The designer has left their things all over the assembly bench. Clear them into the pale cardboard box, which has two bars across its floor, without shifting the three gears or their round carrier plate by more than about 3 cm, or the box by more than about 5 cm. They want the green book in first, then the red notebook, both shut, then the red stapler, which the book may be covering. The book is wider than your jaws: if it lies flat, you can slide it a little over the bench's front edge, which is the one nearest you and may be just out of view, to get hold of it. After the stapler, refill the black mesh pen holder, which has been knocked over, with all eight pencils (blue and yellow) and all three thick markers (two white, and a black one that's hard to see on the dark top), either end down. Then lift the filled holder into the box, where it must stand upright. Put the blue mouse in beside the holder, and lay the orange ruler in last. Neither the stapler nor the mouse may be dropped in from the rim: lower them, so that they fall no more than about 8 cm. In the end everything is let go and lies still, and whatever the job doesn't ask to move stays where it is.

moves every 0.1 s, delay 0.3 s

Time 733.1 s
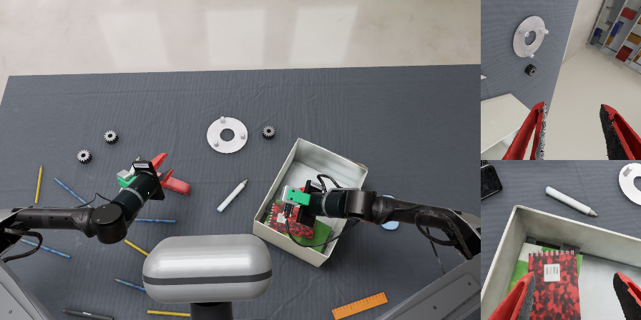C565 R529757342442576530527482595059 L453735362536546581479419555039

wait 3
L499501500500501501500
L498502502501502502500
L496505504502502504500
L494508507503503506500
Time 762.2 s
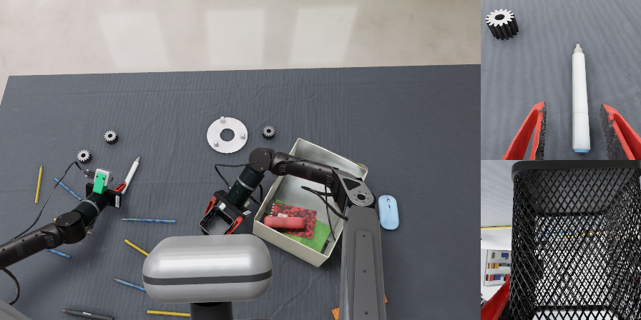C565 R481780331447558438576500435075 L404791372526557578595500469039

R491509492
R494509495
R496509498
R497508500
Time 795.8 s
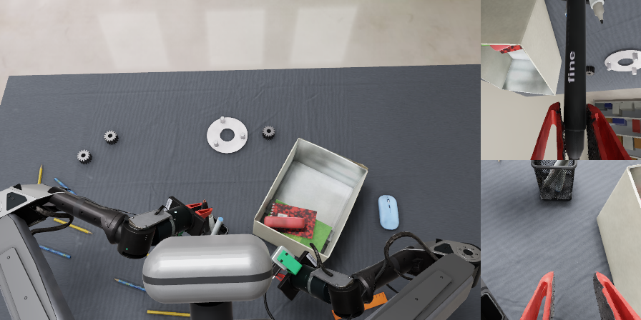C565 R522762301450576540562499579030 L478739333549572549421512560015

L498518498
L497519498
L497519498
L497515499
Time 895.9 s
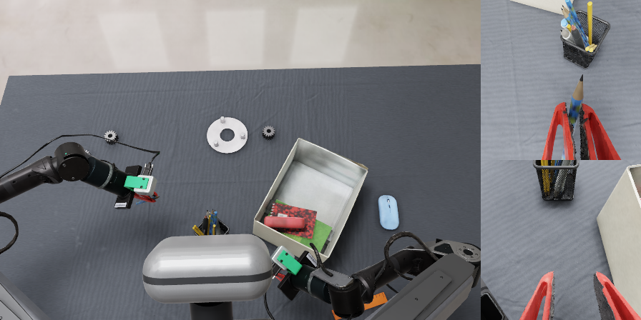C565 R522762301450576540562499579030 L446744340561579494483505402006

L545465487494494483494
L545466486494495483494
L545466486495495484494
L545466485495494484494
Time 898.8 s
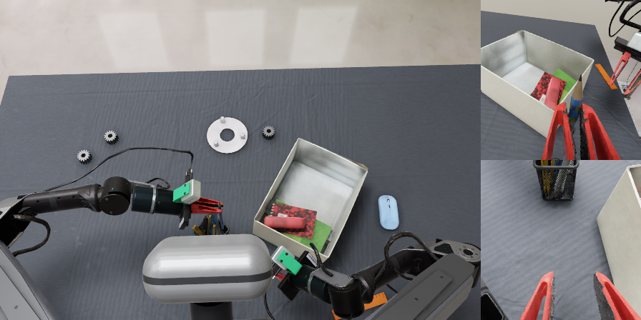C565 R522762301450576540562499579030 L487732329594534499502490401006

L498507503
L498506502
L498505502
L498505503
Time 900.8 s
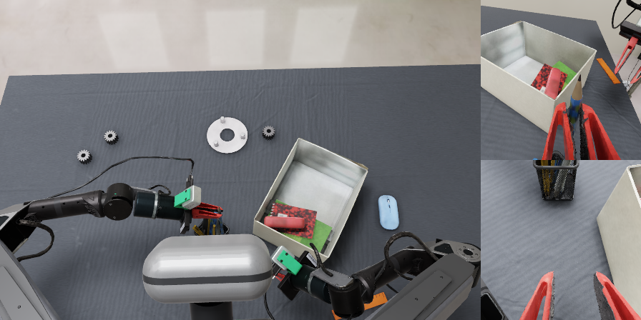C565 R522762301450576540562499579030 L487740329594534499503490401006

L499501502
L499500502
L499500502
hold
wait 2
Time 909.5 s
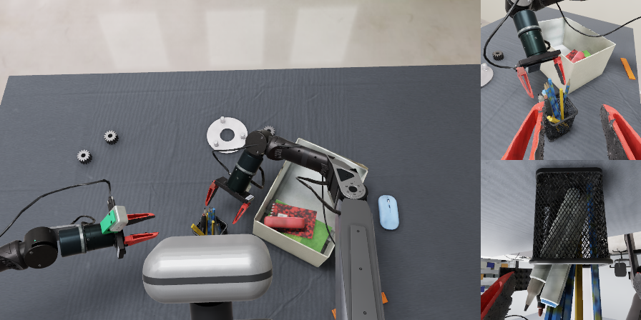C565 R484776339456564437582500442089 L448732319589534529535490407039

R494508492
R494507492
R492508490
R491510487
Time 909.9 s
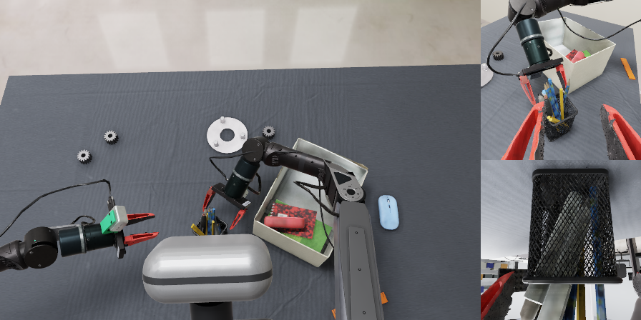C565 R482780336456564437582500443089 L448732319589534529535490407039

R491510488
R493507492
R495505494
R497503496500500500460
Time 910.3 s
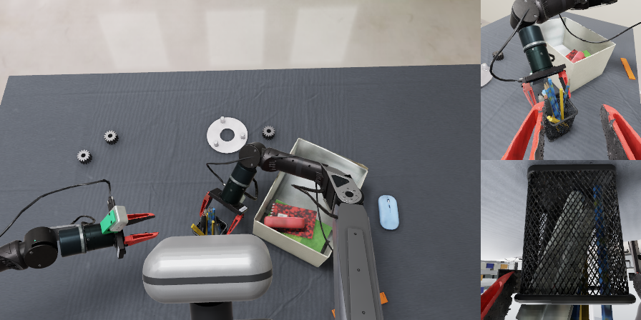C565 R479782333456564437582500443089 L448732319589534529535490407039

R498502497500500500460
R499501498500500500460
R499501498500500500460
R499477499500500500460
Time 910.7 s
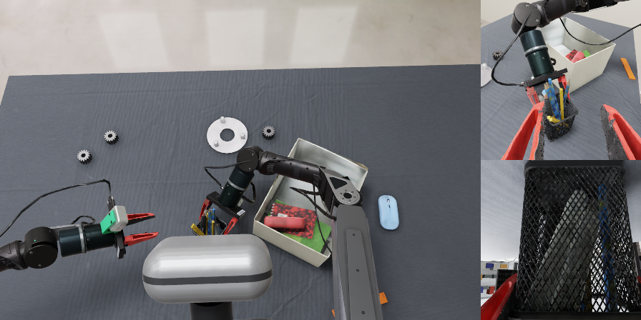C565 R478784332456564437582500443076 L448732319589534529535490407039

R499454499500500500460
R507446505501507499490
R516454512503514498490
R525463512502517498490
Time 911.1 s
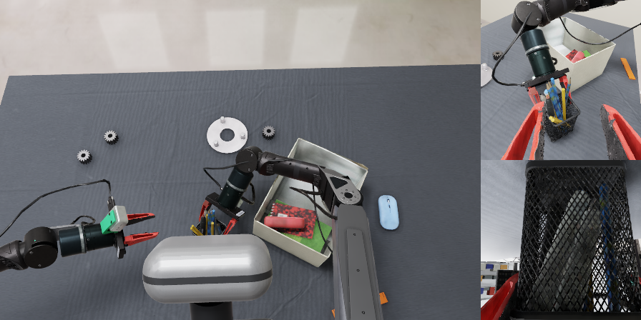C565 R477780330457564437582499443075 L448732319589534529535490407039

R526464513502517498490
R524462514503517498490
R523461513503517497490
R523462513503517497490
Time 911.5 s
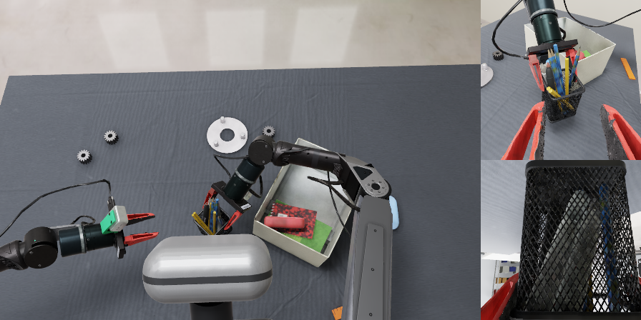C565 R482763333448567446570498429075 L448732319589534529535490407039

R522462513503517498490
R522462513503518498490
R522461512503518498490
R515475508502510499490
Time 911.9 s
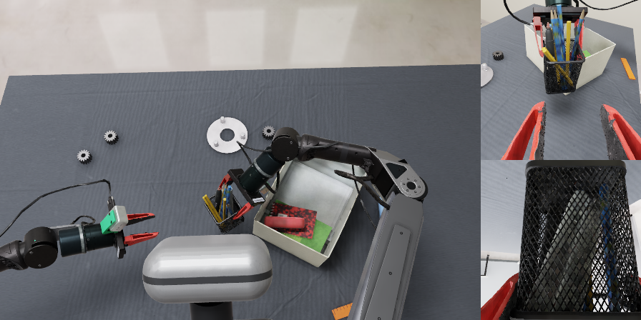C565 R490749337441570461552497414075 L448732319589534529535490407039

R507489505502503501490
R501498502
hold
R499498501
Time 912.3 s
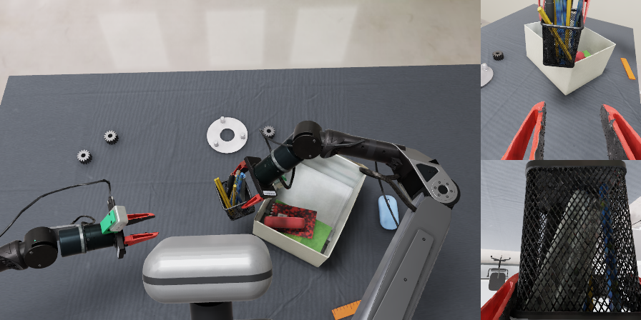C565 R496738341437573474535498406075 L448732319589534529535490407039

R499498501
hold
hold
hold
R509500508500505501490
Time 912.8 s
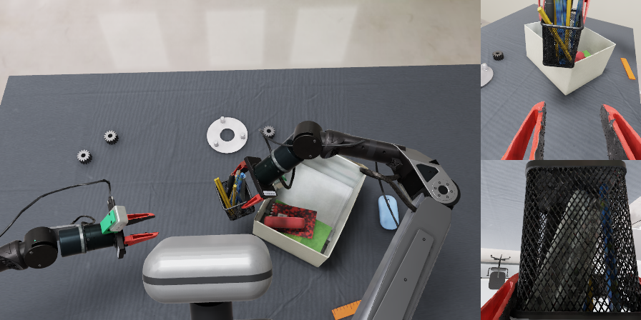C565 R496738341436573474535498406075 L448732319589534529535490407039

R531504526500517503490
R563510545500531505490
R595516554501540506490
R612517549501543505490
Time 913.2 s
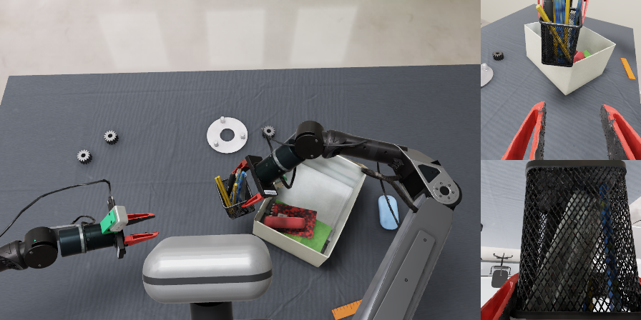C565 R497737343434571477531499405075 L448732319589534529535490407039

R607514534501538503490
R576509517501525502490
R535504504501510501490
R507501500
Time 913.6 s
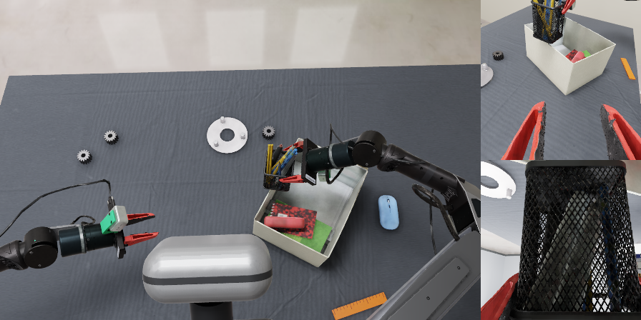C565 R530742363426566515481500402075 L448732319589534529535490407039

R497500500
R497500499
R497500499
R497500499
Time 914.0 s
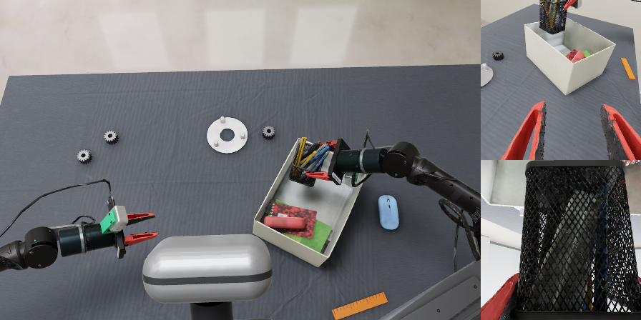C565 R544744367428565527465500406075 L448732319589534529535490407039

R498500500
hold
hold
hold
hold
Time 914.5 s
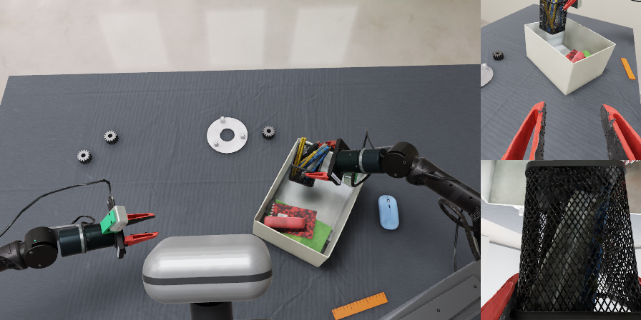C565 R544744366428564526466500406075 L448732319589534529535490407039

R500506500
R500512501500501500490
R500517501
R501516501
R501516501
R502516502500502499490
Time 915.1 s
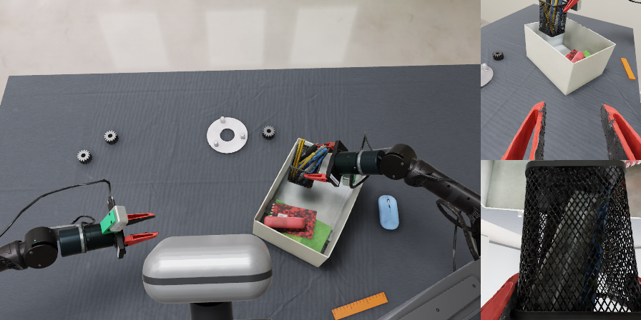C565 R543747366428564527466501406075 L448732319589534529535490407039

R502516502
R501511501
R500511502
R500513502
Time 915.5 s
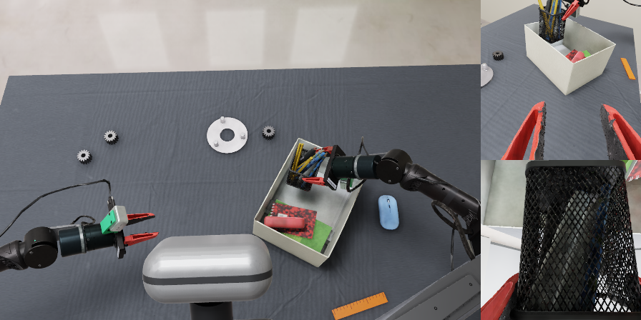C565 R543753366429565527465501406075 L448732319589534529535490407039

R501517502
R500517501
R500516502
R500516502
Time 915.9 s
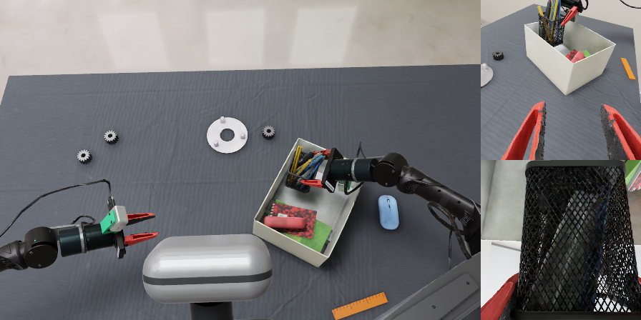C565 R543757366429564527465500407075 L448732319589534529535490407039

R501511502
R501511501
R500513502
R500516502
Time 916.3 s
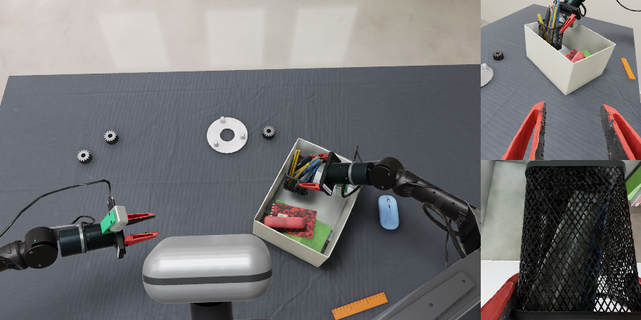C565 R543763367429565527465500407075 L448732319589534529535490407039

R500516501
R500516501
R500517501
R501512502
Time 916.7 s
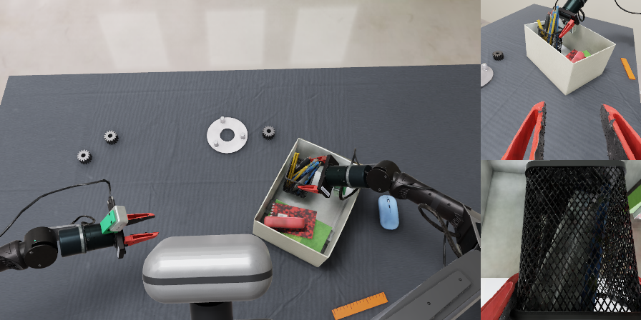C565 R542768367429564527464500407075 L448732319589534529535490407039

R500511502
R501513502
R500516501
R500516501
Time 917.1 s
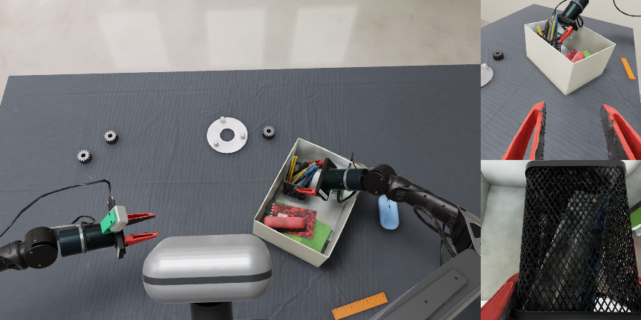C565 R542773367429565527465501406075 L448732319589534529535490407039

R499515501
R499516501
R500512501
R500507501
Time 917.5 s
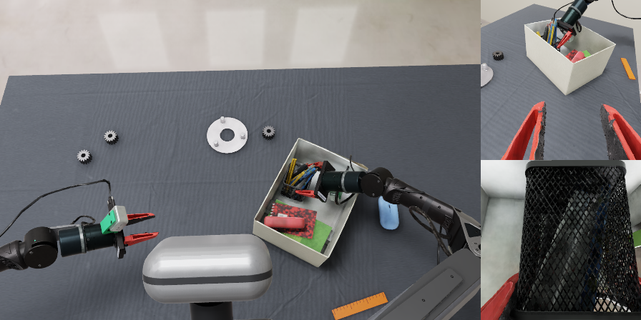C565 R542779368429565528465501406075 L448732319589534529535490407039

R500504501
R501503501500500500516
R501502500499500500516
R501502500499500500514
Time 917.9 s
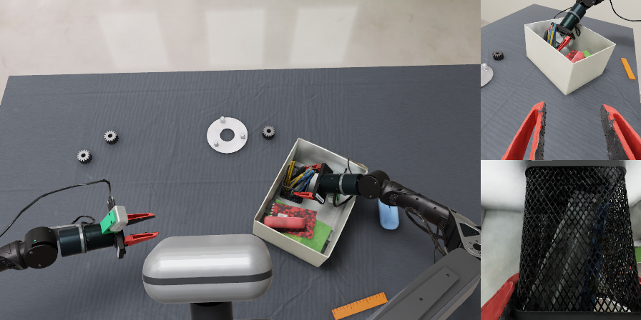C565 R541783368429565528465501406075 L448732319589534529535490407039

R502503499
R505478499
R507454498
R510436500
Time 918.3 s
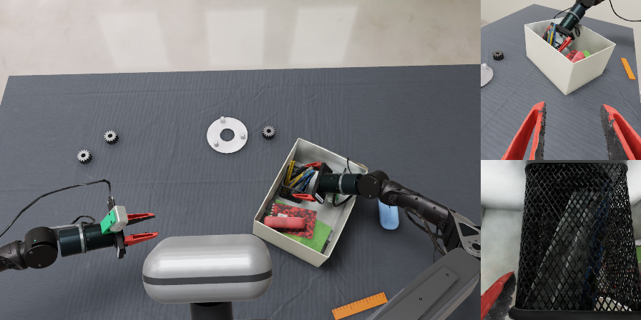C565 R541783368428564528465501406089 L448732319589534529535490407039

R513437499
R526451494504496495491
R538463489508491491491
R547471488508491489494
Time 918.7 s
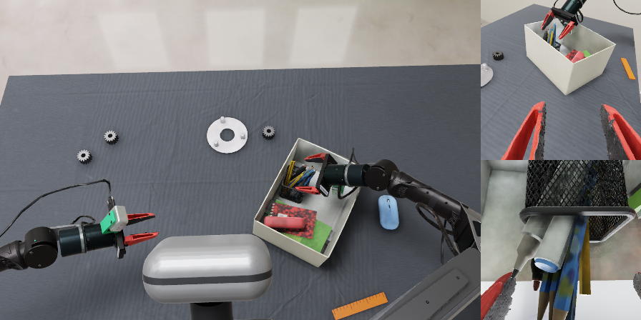C565 R542765368428564527465500406089 L448732319589534529535490407039

R547471488508491489500
R546470488509491489500
R545470488509491490500
R546470488508491490500
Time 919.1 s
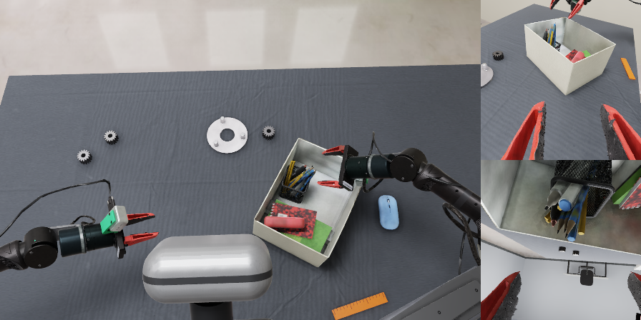C565 R554751365432569525478513403081 L448732319589534529535490407039

R546470489508491490500
R546470489508491490500
R545470488508491490500
R545470488509491490500
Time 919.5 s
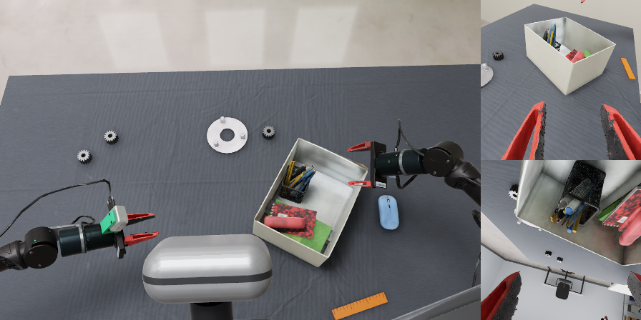C565 R570739360439575524497528404081 L448732319589534529535490407039

R545469488509490490500
R529481492505495494500
R512493497
R503501497
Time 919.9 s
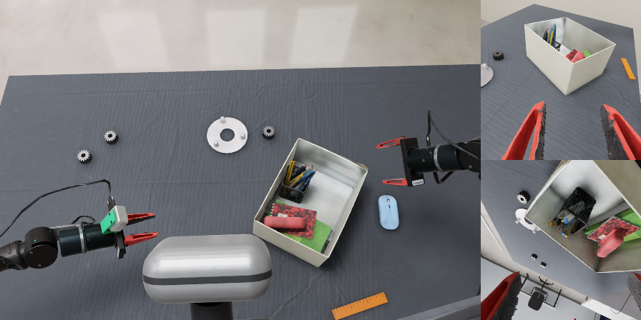C565 R587727356446580525517540410081 L448732319589534529535490407039

R502502497
R502502497
R502502497
R501501498
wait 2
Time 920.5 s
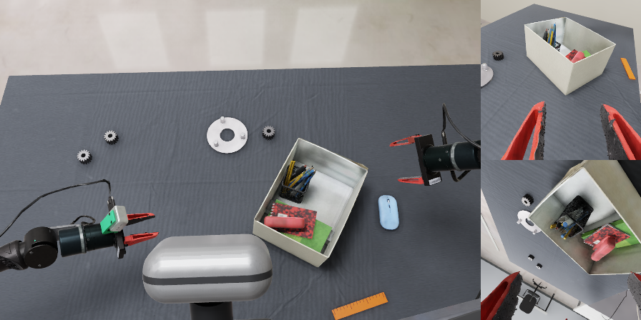C565 R592724356448581527521542412081 L448732319589534529535490407039

hold
R502504500500499499500
R504513501501496495500
R508526503503492491500
R511538504505488487500
R513548503506484483500
R514555501506480480500
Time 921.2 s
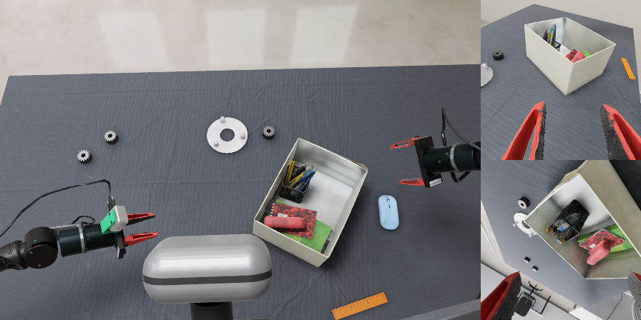C565 R593727355451583526526542413081 L448732319589534529535490407039

R515559499505477479500
R516561496504474479500
R516561493503471479500
R515559490502470480500
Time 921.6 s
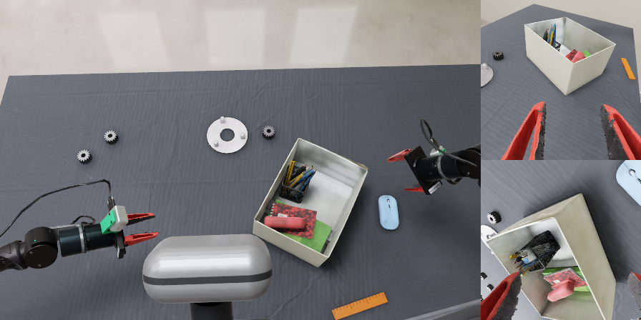C565 R601746356467591524556539427081 L448732319589534529535490407039

R513555488501469482500
R511550487500470484500
R509544488500474486500
R506536490500477488500
